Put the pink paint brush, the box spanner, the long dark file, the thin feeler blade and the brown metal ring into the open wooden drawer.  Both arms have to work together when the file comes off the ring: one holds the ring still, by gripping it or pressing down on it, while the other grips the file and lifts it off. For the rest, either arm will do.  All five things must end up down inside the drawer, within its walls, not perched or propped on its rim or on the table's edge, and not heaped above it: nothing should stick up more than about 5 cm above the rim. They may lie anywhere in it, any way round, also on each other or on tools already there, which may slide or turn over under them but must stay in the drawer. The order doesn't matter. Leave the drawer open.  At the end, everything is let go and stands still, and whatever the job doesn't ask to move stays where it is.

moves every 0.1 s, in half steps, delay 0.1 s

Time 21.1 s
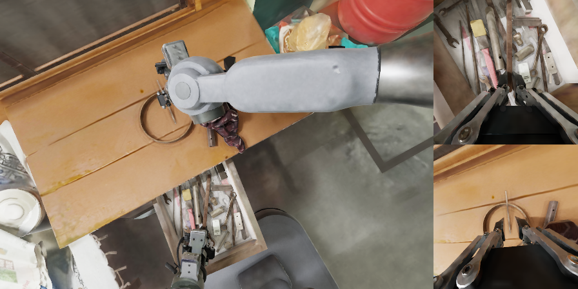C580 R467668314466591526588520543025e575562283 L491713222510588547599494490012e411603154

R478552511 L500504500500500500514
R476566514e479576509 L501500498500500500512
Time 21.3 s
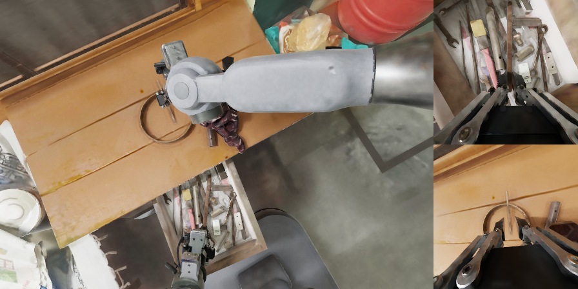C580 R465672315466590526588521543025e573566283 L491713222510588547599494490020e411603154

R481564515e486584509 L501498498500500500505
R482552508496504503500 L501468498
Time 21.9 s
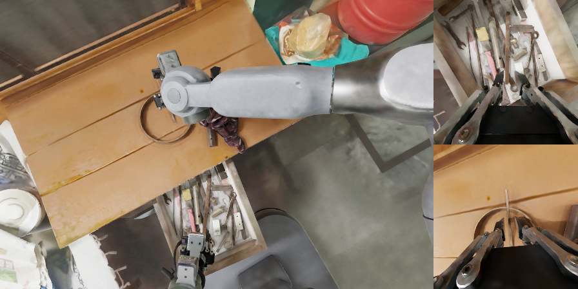C580 R461683317467591526588520543022e570581284 L491697220512591541599490491024e409594147

R500502500499502502478 L482350520484500487500e495432443
R501498503500502500486 L442364537494496499500
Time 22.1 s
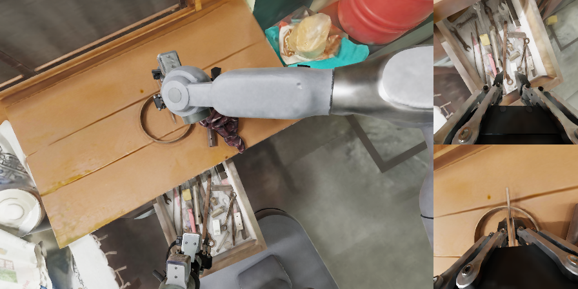C580 R461684318466590526588521542004e571582284 L490683219518593533598484492024e408587142

Re509522500 L410382549501494512500
Re509526500 L385426549506490519500
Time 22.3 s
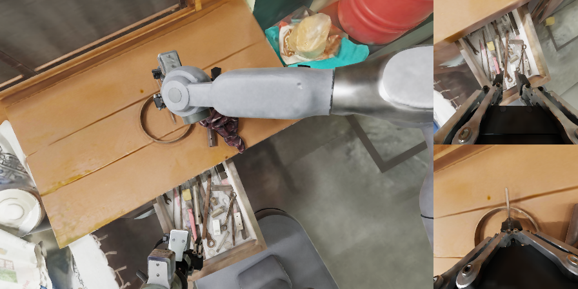C580 R462683318467591526588520542004e571584285 L482672223514594532599487494024e409582138

L369456557511490522500
L392480540507492517500
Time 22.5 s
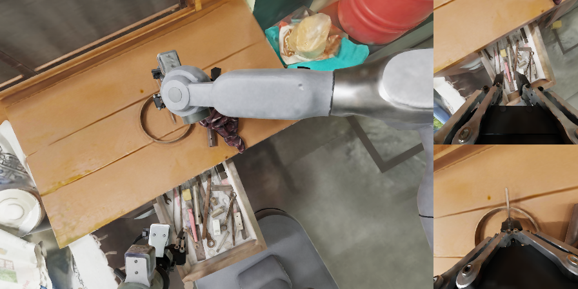C580 R461683317466591526588521542004e572585285 L470667229506593536600495496024e409578134

L417488528504494514500
L455496512501496507500
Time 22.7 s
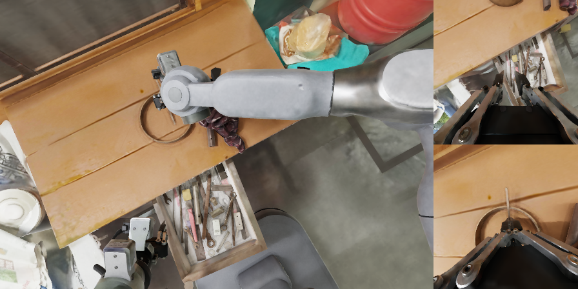C580 R461683317466591526588521542004e572585285 L462666232501593538600499498024e409576132

L483500502
hold
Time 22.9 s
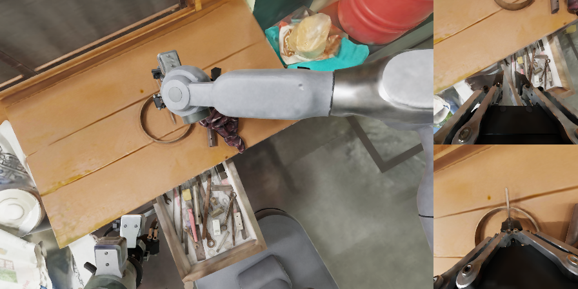C580 R461683318466591526588521542004e572585285 L459666233500593538600501499024e409574132

hold
hold
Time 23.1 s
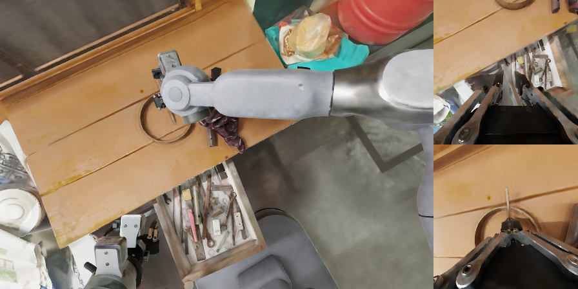C580 R461683318466591526588521542004e572585285 L459666232500593537600501499024e409574132

R501478498
R501454498
R512426465499494502497
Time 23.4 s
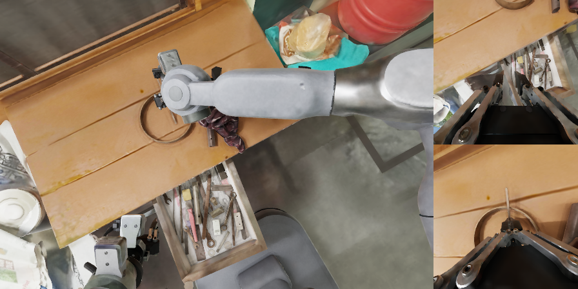C580 R462680318467591526589520541004e573583285 L459666232500593537600501500024e409574132

R527416433498490499497 Le502474505
R546444393495486497497e569494508 L493498526e500464530
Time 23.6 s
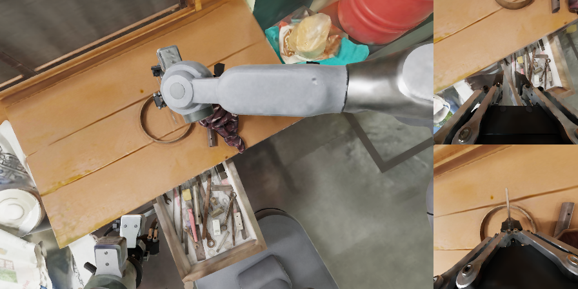C580 R466673312467591524588520544004e578581286 L460666232500593537600500500024e409572134

R555472373494482499497e572516505 L486498551502500501500
R564496357490480497497 L473498592506498501500
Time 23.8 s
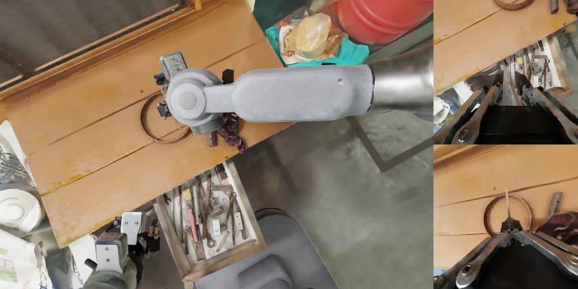C580 R471669300467592521585520548004e584580286 L459666237500593538600500499024e409570138

R565500358491480495497 L468498614506498501500
R564498357493480496497 L461500631506496501500e507470604
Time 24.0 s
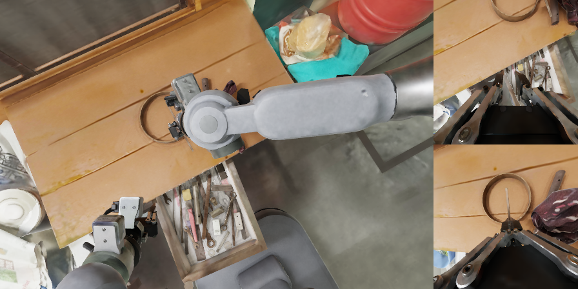C580 R477669287467593516583520553004e590581286 L457665248500592540600500499024e409568147

R567498359493480496497e548510496 L460502637506496501500e513472607
R570500358493480496497e540514497 L454506636506496501500
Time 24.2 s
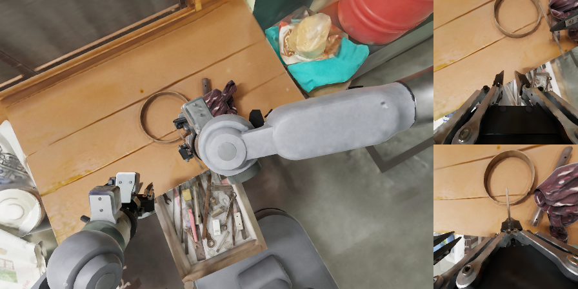C580 R484669274468594513579519558004e595581286 L454666261500591541600500500024e410565157

R567502359490480497497 L454508636506496501500
R567518359491478495497 L458510632506496501500
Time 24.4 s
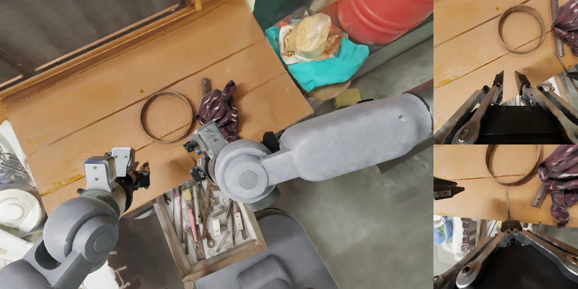C580 R491669260468595508576520562004e598583286 L451667275500590543600500500024e412565167

R567532363492476493497 L461510631506496501500e533498595
R555576389494482494497 L466510602504496500500e531490578
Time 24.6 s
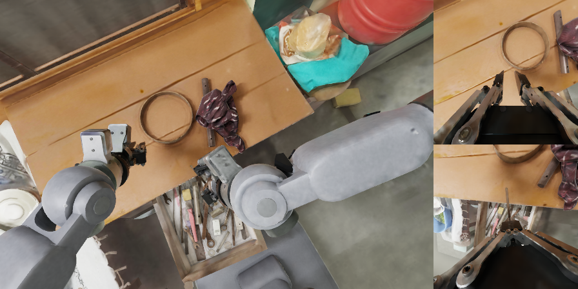C580 R497672247470595503571520568004e599585285 L448667288500589545600500501024e415565176

R543608416496492498497 L466508575504496502500
R531638446495498497497e469538499 L476504540
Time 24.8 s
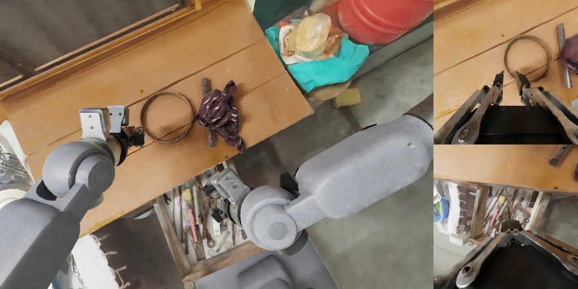C580 R500681241469595503569521569004e598589285 L445668295499589546600500502024e418565182

R520648468496498495497e456530501 L490504515
R514624499 Le516466513
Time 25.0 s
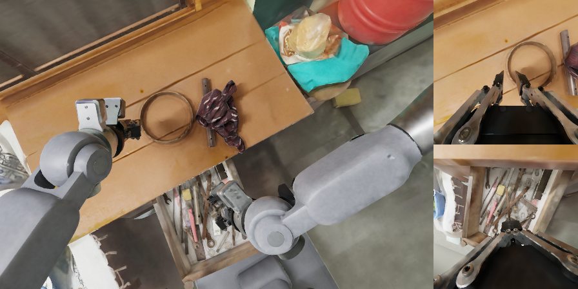C580 R501695238469595501568522570004e595593285 L444668297499588547600500502024e419564184

R513598498 Le519456515
R506568497e463500501 L494498499
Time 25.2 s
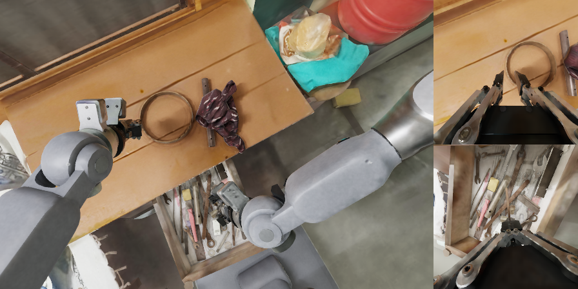C580 R502705238470595501568521570004e591595285 L445669298499588547600500502024e420561185

R505552496e455482503 L495500497
R504524502
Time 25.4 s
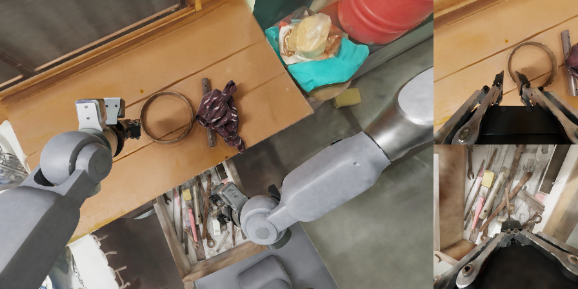C580 R502710237470595500569521569004e588595285 L444669297498588547600501502024e421559186

R504510502 Le508484507
Le508484507
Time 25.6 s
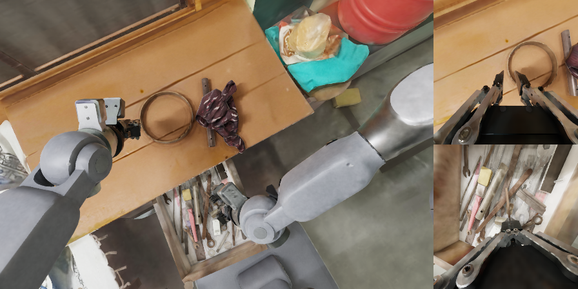C580 R502711237471596501569520570004e587594285 L444669297499588547600500503024e421558186

hold
hold
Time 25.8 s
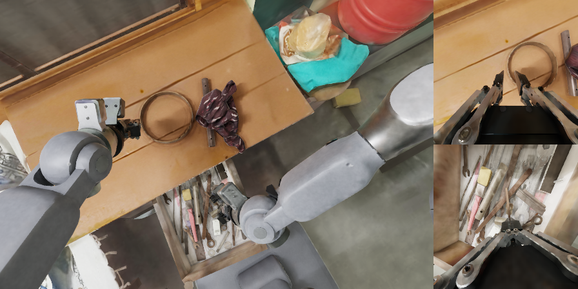C580 R502711237471596501569520570004e586594285 L444668297498588547600501503024e422557187

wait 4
R500500500500500500514 L498524512
R500502500500500500514 L497550523
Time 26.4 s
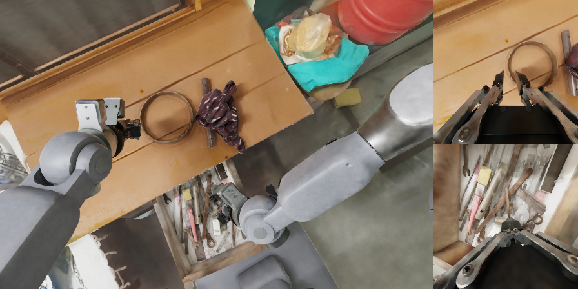C580 R502712237471596501569521570005e586594285 L445669298499588547600500502024e422559188

R500500500500500500512e478470504 L494562524
R500498500500500500505e473462504 L492558523
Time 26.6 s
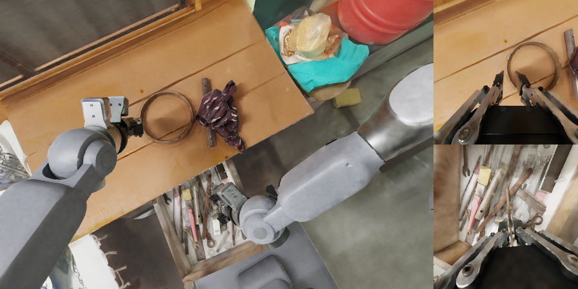C580 R502712236470596500569521569016e585592285 L445676301499588547600500502024e423562191

R500472504 L492544523e519516533
R501448503 L492536519e518510530
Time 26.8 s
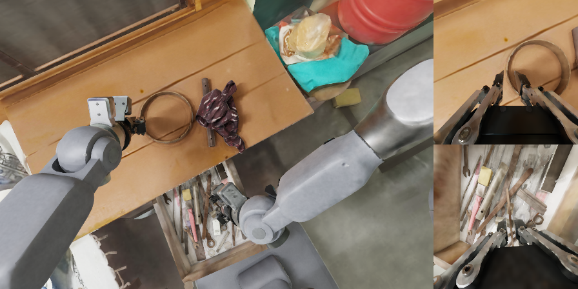C580 R502710237471596501569520569017e583589286 L445680303499588547600500502024e425564195

R498416499 L490520510
R497394501e530434503 L493512505
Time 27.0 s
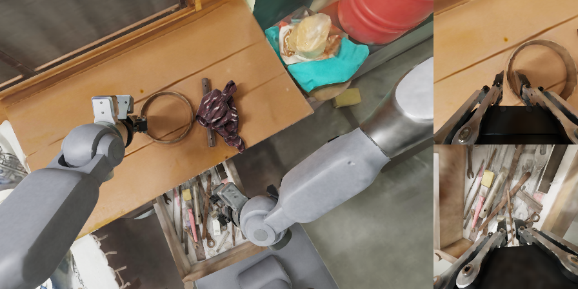C580 R503703237472596501569520569017e585584286 L444682304499588547600500502024e426564196

R498376508e547428501 L496506503500498500476
R501368514 L498502499500500500476
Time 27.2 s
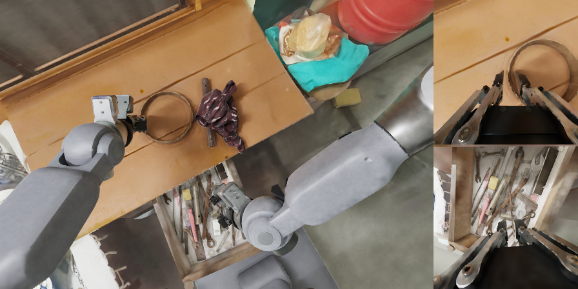C580 R504692237472596500569520569017e589578286 L444683304499588547600500502017e426565197

R517374536505496503506 L496500498502500501484e510484507
R530382555510494503506 Le511482508
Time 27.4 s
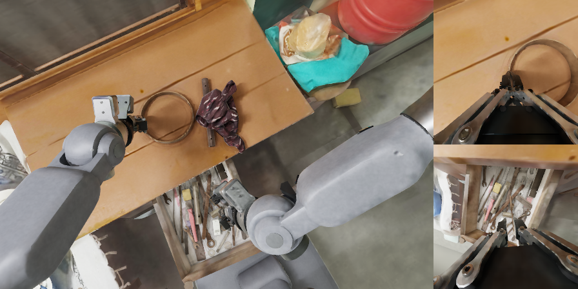C580 R505680239472596500568520571018e596570285 L444683304499588547600500503004e427564197

R548410580520490502517e614462475
R559434593525484500514e619482469
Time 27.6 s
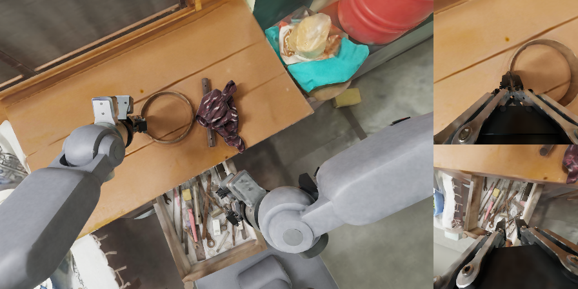C580 R510670247472596506565515574024e606566283 L444683304499588547600500502004e427562198

R570460594523486499520
R570472597522488501514
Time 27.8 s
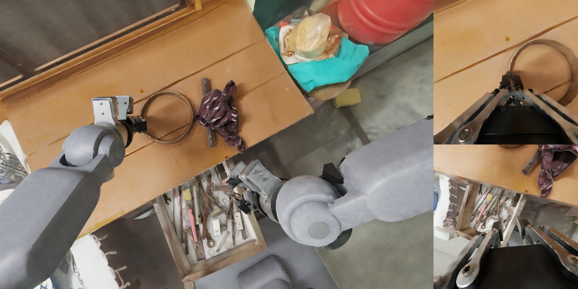C580 R516666257472595512560508579036e617565279 L444683304499588547600500502004e427562198

R558486574516492500514
R544490553510496499508 Le510490507
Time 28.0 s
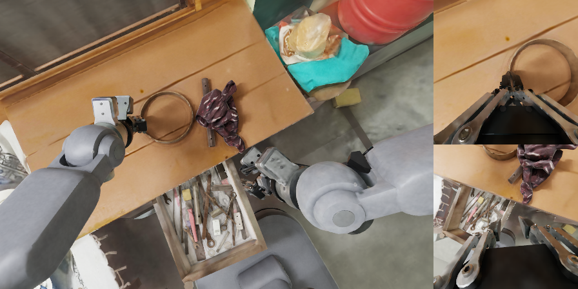C580 R522664265471594517558503582045e626565276 L444683304499588547600500502004e428562198

R522494526505498498505e527492483 Le510490507
R508498511e508488493
